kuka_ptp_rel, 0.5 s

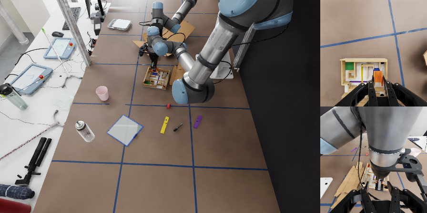R joints 33 -51 82 -31 122 1, 436 42 167, 0 71 -71, 100 0 0, 62. L joints -32 -133 -87 -91 -111 -56, 451 98 57, 0 0 -100, -18 -98 0, 28. Camera 372 1111 1020, 2 -57 -82, -100 -3 -1

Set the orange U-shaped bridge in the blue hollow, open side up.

R: GRIP(62.1)
L: PTP_REL {A1 0.06, A2 -0.07, A3 0.38, A4 -0.33, A5 0.04, A6 -0.01}
L: GRIP(0.2)
